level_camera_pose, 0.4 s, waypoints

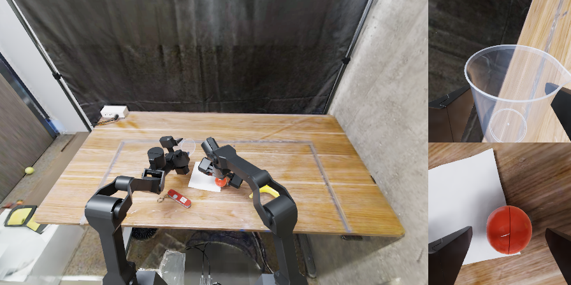R 26 734 500, 4 95 31, 89 11 -45, 74. L -139 651 612, 43 13 89, 33 90 -29, 68. Camera 790, 0 71 70, 100 1 0
R506683375504595531589511455074 L465663403543513589533590471068

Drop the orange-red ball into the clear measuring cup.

R507692376503595530589511456074 L465663403543513589533590471062
